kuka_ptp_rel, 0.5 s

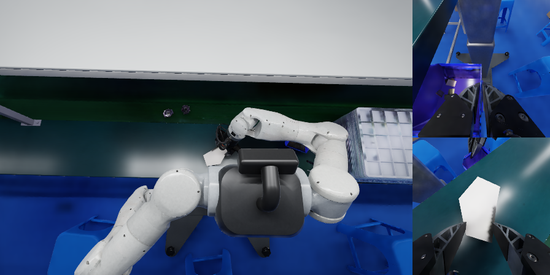R joints -40 -61 7 -110 -11 28 73, 205 50 40, -27 28 -92, 68 73 2, 48. L joints -9 48 75 -114 25 -23 -38, -31 227 -56, 0 -59 -81, -100 -1 0, 3. Camera -9 135 1030, 26 0 -96, 3 -100 1

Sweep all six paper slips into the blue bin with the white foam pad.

R: PTP_REL {A1 -0.28, A2 4.07, A3 1.44, A4 -1.12, A5 0.43, A6 -2.83, A7 0.90}
R: GRIP(37.7)
L: PTP_REL {A1 0.09, A2 -0.05, A3 -0.11, A4 0.31, A5 -0.08, A6 -0.19, A7 0.00}
L: GRIP(0.0)
